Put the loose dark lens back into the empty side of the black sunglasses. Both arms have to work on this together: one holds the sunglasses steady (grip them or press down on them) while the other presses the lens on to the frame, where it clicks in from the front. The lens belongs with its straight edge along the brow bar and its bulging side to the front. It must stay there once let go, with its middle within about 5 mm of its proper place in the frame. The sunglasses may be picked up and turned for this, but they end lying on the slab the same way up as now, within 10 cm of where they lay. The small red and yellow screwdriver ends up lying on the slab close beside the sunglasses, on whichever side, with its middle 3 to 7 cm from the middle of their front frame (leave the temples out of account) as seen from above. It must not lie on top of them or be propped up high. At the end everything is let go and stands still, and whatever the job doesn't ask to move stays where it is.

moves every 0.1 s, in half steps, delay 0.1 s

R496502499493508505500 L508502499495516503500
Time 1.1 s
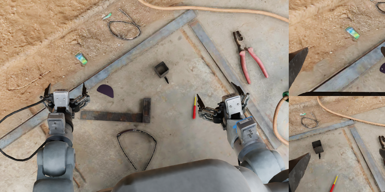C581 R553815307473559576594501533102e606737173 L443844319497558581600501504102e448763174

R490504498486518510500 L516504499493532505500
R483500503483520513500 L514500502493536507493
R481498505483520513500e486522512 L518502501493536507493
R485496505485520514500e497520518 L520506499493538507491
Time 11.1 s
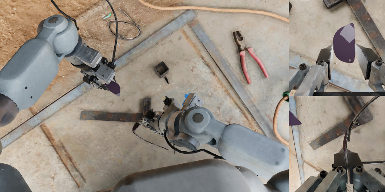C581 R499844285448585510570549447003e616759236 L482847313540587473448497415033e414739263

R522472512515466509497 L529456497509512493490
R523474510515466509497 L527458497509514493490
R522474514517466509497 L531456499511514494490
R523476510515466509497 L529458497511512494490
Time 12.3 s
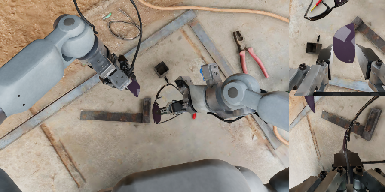C581 R513832290431572489568569525003e634738257 L498824310545587479428520433033e407731262

R528498513515468507498e505462556 L529466499511514494490
R526496515515468509498e504456562 L529468497509512493490
R530498513515466507498 L529470497509512493490
R528498513515466507498 L529470497509514493490
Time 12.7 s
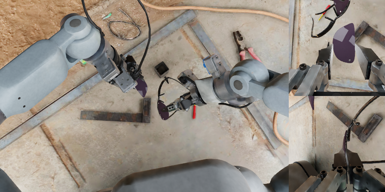C581 R518831292431569478552568551003e635731267 L504817308547586481423529443033e406730262

R526498513515466507498 L529470497512514492490
R526496517515468507498e492470547 L531470499512512492490
R524494516515468509498e489468551 L531472497509512493490
R528498515515466507498 L531474499509514493490
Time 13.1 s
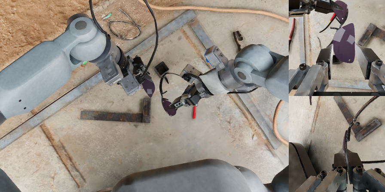C581 R523830294433568470535565568003e634727274 L509813308549586482420535451033e406729263

R526500513515466507498 L535476500509514493490
R522496512515466509498 L536478502509512493490
R522496514513470508498 L536492504509510493490
R520496514511476506498 L529504507507508495490
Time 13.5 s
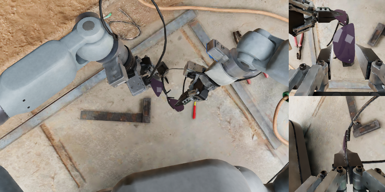C581 R529829296438567459509557581003e631724281 L516808308551585484418542462033e408729265

R515498509510480504498e492486523 L524508504502506498490
R511498506508484503498e493488519 L513512504
R511498506506486503498 L509514506
R510498504506488503498 L507516505
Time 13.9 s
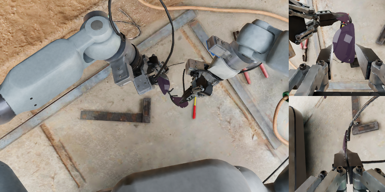C581 R531828297441568456498553585003e629722284 L519810309551584484417543465033e410730266

R508498503506488503498 L508516503
R508498503506486503498 L508514503
R507498505506490503498 L506512503
R504498503 L504506501
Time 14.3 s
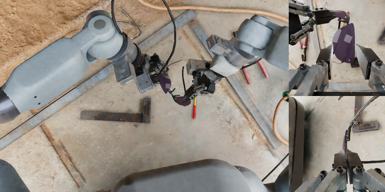C581 R533828298444569454490549586003e628722285 L520812310551584484417543464033e412731267

L502504498
L502502498
L502502498
L502502498
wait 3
L504506499
L508510499502498500490
L508510499
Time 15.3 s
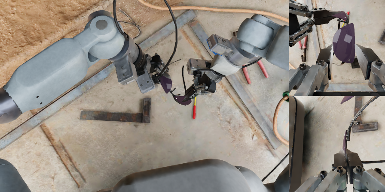C581 R533828299444569454489549587003e628722286 L521813310551584484417543464033e413732267

L508508499
L510508504
L505506505
L503506505
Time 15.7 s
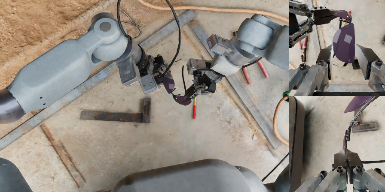C581 R533828298444569454489549587003e628722286 L523815311551585485417544464033e414733268

L503508505
L504508503
L504508503
L504508503
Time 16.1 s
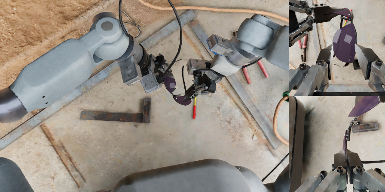C581 R533828298444569454488549587003e628722286 L524816311551585485418544464033e415734268

L504508503
L502508502
L504508503498500498490
L504510503496502497490e504492511
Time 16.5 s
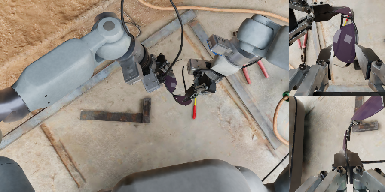C581 R533828298444569454489549587003e628722286 L525818312552584485418544464033e416734269

L501510504496502497490e506490513
R496498501 L499510504496504497490
R496496501 L501508504
R494496501 L498504502
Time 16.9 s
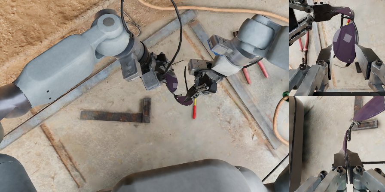C581 R534829298445570454489549587003e628722286 L526819312554582481418545465033e417733270

R494496499 L494498499503496505490
R494496499 L494498499
R494496499 L496498497
R494496499
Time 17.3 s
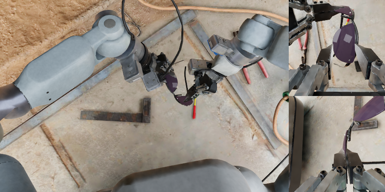C581 R534829298445570454489549587003e628722286 L525819312553583483418545465033e417733270

R496496499
R496498499
R496498499
R496498499
R496498499
R496498501 L498502502500500500515
L500502502500500500515
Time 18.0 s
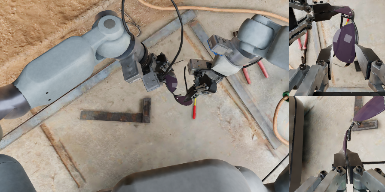C581 R533829298444569454489549587003e628722286 L525818312552584483418545465035e417733270

L500500500500500500511
hold
R504500501
hold
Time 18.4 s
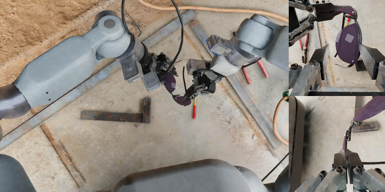C581 R533828298444569454488549587003e628722286 L525818312553583484418545465045e416733270

hold
L485482491
L475462481
R504502501 L460454487498498500500
R504504499 L455450492496494499500
R502504498 L450458497498494502500
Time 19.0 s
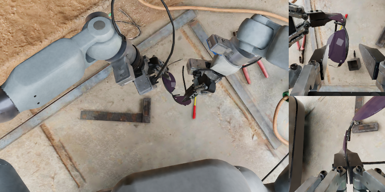C581 R533828298444569454488549587003e628722286 L518813309552584482418542462046e410730267

R498504498494508497497 L446472505495492503500
R493506495491518494497 L441482510493488503500
R493508493491522492497 L432490517493486505500
R496504489493512495498 L455492515495492503500
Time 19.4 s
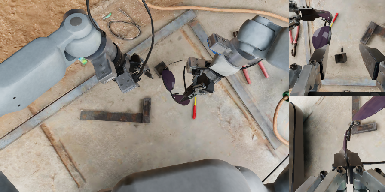C581 R532828299442569456497552585003e629722285 L506809308550585481419538455046e403725263

R495504491492512497497 L455492516495492503500
R491504492493518495497 L443490514493488503500
R494506489491520494497 L428492520493486505500
R494504489492514497498 L453492514495490503500
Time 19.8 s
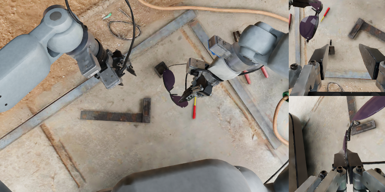C581 R530829298439568460509556582003e631722282 L494808310548585480421532447046e399722260

R495506491493514495498 L455492515495490503500
R493504491491518494498 L441492514493488503500
R492504488491520494498 L426492520493486505500
R495506491494512497498e504492501 L452492518495492503500
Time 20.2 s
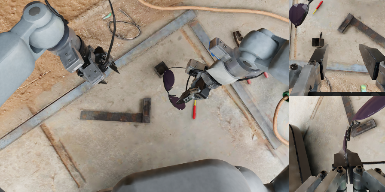C581 R528829297436568464521560577003e632723280 L482808312547586479425526440046e396719257

R494504489492512497498e501490504 L455492516495492503500
R495506493491518492498 L442492516493488505500e488472498
R494506489491518492498 L428492520493486507500e484466497
R496506487492512497498 L449494515495492503500
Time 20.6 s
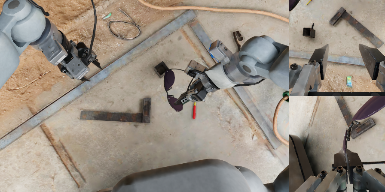C581 R527830296434569468532563570003e633722279 L471807314545586478429520433046e394715256

R492506486491518494498 L470496511498494502500
R490508490487530492498e507492495 L479496506498494502500
R485506481485532491498e507490495 L487496506
R489510480486530489498 L497496508e497478508
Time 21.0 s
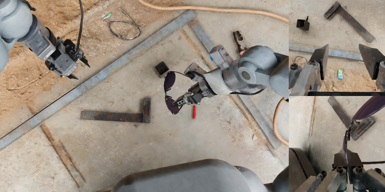C581 R524830295432569475547567558003e635722277 L464807315544587477431517430046e392713256

R487506482485530491498 L501496506e498476510
R485508481483530491498 L499496506
R485508483485530491498 L503496505
R485506483485532491498e503500496 L503496505
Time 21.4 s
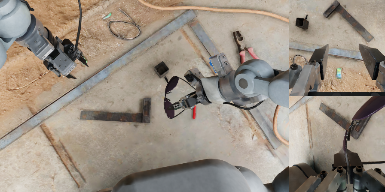C581 R521832293432572484564568537003e636722274 L463807315544587477431516429046e392710257

R485508481485532491498e500500498 L505496505
R487510480485530491498 L505496505e499484506
R485512479485530491498 L503496505e499482508
R483514479485530491498 L501496504
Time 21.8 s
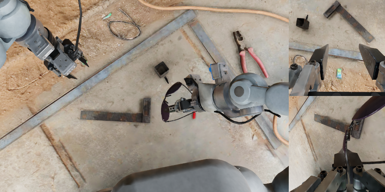C581 R519834291435575493574566512003e637723273 L463807315544587477432516429046e392709257

R481514480485532491498 L505496505
R483516481483532491498 L505496505
R481518480483530493498 L505496505
R482520485485530491498 L503496505
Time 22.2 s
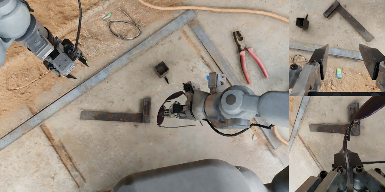C581 R515837289439580501578560483003e634728271 L463807315544587477431516429046e392708258

R485524483485532491498 L504496503
R483524481485532491498 Le499486506
R485526481485532491498 Le499484506
R481524482485532491498
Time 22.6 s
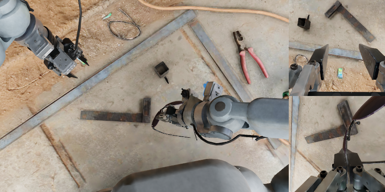C581 R512841287445584506576552461003e631734270 L463806316545587478432517429046e392707258

R483526481483532491498
R483526483485530493498
R486528485485532491498
R486530485484532489498
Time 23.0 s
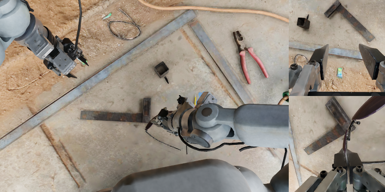C581 R509846285453588510566543439003e626742268 L463806316544587478432517429046e392706258

R484528485485532491498
R486528487485532491498e467552454
R487530483485532491498e463556443
R486530485485536491498
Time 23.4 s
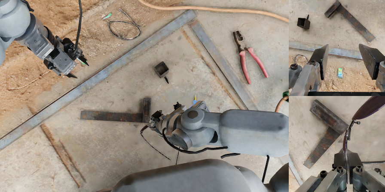C581 R505852283462592510549530418003e618752263 L463806316544587478432517429046e392706258

R492530486489522494498
R495526491494510497498
R503524496496506497498e485524457 Le501488504
R499520496e484524451 Le501488504
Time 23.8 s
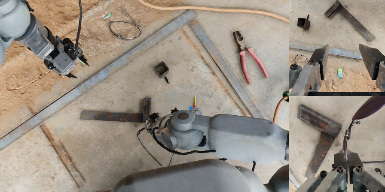C581 R504856282466594510541524412003e613757257 L464806316545587478432517429046e392706259

R499520492496506499498
R501518494496506497498
R499518494
R499514496498504500498e488514474
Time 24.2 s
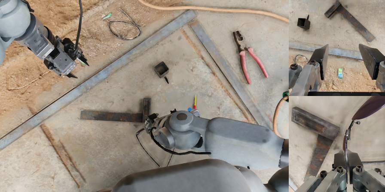C581 R503859281467594510538523410003e611760251 L464806316544587478432517429046e392704259

R501510494e492510474
R501506492
R501502496
hold
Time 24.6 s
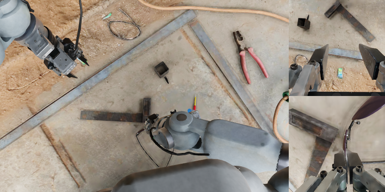C581 R503861281467594510537522410003e610762248 L464806316544587478432517429046e392704259

R499502496
R501502496
R499502496
R499502496
R499502496
R501502496
R501502496
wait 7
R500504500
R500508500
R498506500500500500526
R498502500500500500526
R500500500500500500520
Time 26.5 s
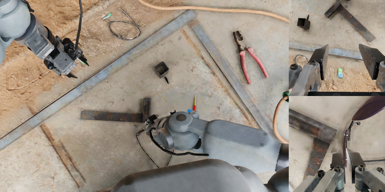C581 R503862281467594509537522410015e610762248 L464806316544587478432517429046e392704259

R500500502500500500506
Re495504491
Re497504491
hold
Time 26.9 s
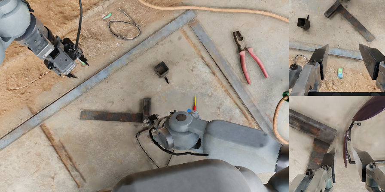C581 R504862281468594509537522410027e610762248 L464806316544587478432517429046e392704259

R511466498
R521434494
R530436505507488493500
R534456512512476488500e523484510
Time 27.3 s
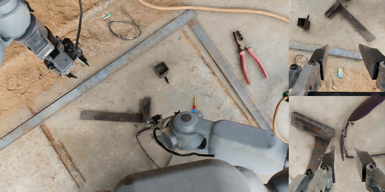C581 R507855280469595509539521410027e614760248 L464806316544587478432517429046e392704259

R535476518515472484500e513490508
R536492516515474482500
R535498518515470482500
R535498520515470482500
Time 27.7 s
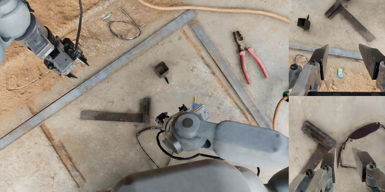C581 R516852283479597514558524422027e617757251 L464806316544587478432517429046e392704259

R537498521516470480500e505494509
R535498518515470482500e504496501
R534498514515472482500
R538500515516470480500
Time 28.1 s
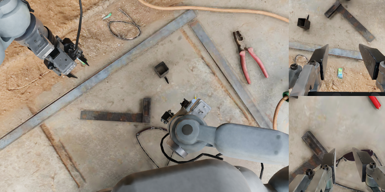C581 R524852287489597522577522440027e618755255 L464806316544587478432517429046e392704259

R534498516515470482500
R537498519515470482500
R535498518513470482500
R537498519514472480500
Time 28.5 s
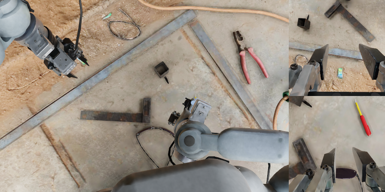C581 R532852290497595531591516461027e620752259 L464806316544587478432517429046e392704259

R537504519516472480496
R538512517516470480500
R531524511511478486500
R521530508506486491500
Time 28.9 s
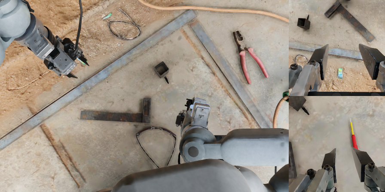C581 R539854294502591541598506482025e621750262 L464806316544587478432517429046e392704259

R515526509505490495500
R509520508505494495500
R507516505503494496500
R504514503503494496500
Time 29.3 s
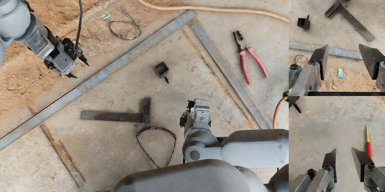C581 R542858295503590544599502488024e621750262 L464806316544587478432517429046e392704259

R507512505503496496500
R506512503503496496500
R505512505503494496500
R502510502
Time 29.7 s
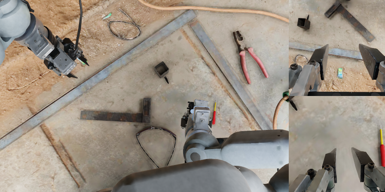C581 R544861295504589545600500492024e620750262 L464806316544587478432517429046e392704259

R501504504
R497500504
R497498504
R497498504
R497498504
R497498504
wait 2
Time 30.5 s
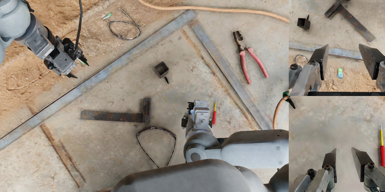C581 R544862296504589546600499493024e620750262 L464806316544587478432517429046e392704259

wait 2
R521494494500502500500
R545490485502504502500
R535494488
R529500483
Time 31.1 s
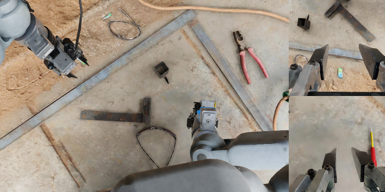C581 R549861295504588547600500491024e624748261 L464806316544587478432517429046e392704259

R529498487
R539502486
R520500489
R516502491500502500500
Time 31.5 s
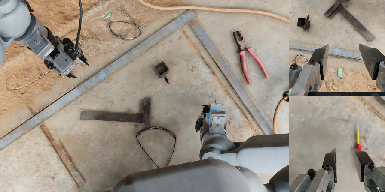C581 R555861293504588547600500491024e628745260 L464806316544587478432517429046e392704259

R516504491
R520506491
R517504493
R517504493500502500500
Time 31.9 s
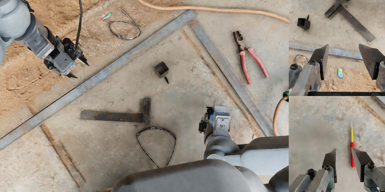C581 R558861292504588547600501491024e629743259 L464806316544587478432517429046e392704259

R517506493
R517506493
R513504494
R507502495
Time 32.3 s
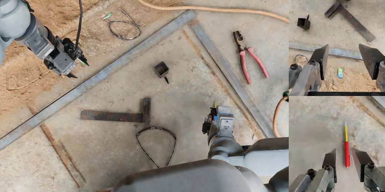C581 R560862292504588547600501490024e630742258 L464806316544587478432517429046e392704259

R505502497
R505502497
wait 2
R505506497498504500500
R505510495
R502510498
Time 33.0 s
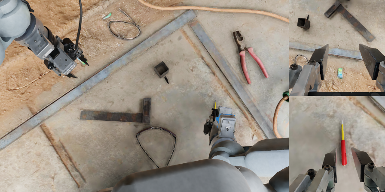C581 R561863291505589546599500489024e631742258 L464806316544587478432517429046e392704259

R502510498500504498500
R502512500
R498512500
R502510502
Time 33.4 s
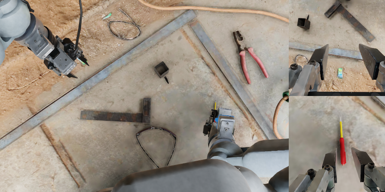C581 R562865290506589546599500487024e629744257 L464806316544587478432517429046e392704259

R500506502
R500506502
R498506500
R500506500
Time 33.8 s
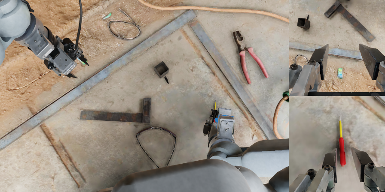C581 R562866291506589546599499487024e629744257 L464806316544587478432517429046e392704259

R500504500
R498504502
R498506502
R500500500
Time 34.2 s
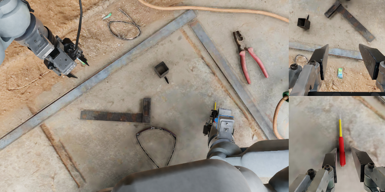C581 R562867291506588546599499487024e628745257 L464806316544587478432517429046e392704259

R500500500
hold
hold
R500500500500500500476
R500498500500500500476
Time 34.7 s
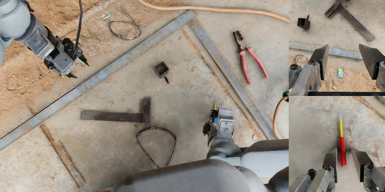C581 R562867291506588546599500487019e628745257 L464806316544587478432517429046e392704259

R500498500500500500486
R500500500500500500492
R498500500500500500492
R498500500500500500492
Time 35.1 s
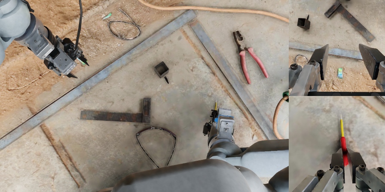C581 R562867291506588546599500487008e629744257 L464806316544587478432517429046e392704259

R484474499500488500492
R470448499500476500492
R457458501500468502492
R451482502500464502492
R453496500500462500492
